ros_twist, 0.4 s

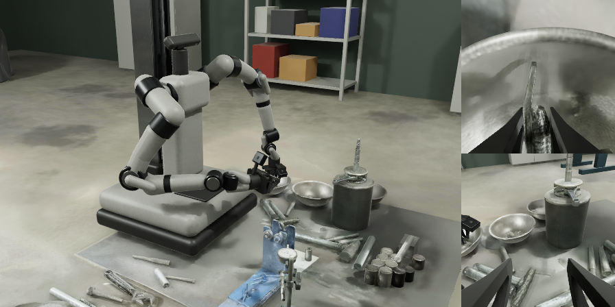R 389 71 273, 33 93 -16, 94 -34 -6, 49. L 198 485 51, 3 -1 -100, -64 -77 -1, 23. Base. Camera 1064 -1358 947, -48 81 -34, 86 52 0

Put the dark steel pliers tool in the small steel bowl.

right_twist: {linear: {x: 0.000, y: 0.003, z: 0.005}, angular: {x: 0.00, y: -0.01, z: 0.01}}
right_gripper: {position: 0.051}
left_twist: {linear: {x: -0.003, y: 0.003, z: -0.012}, angular: {x: 0.01, y: 0.00, z: 0.01}}
left_gripper: {position: 0.000}
cmd_vel: {linear: {x: 0.000, y: 0.000}, angular: {z: 0.000}}
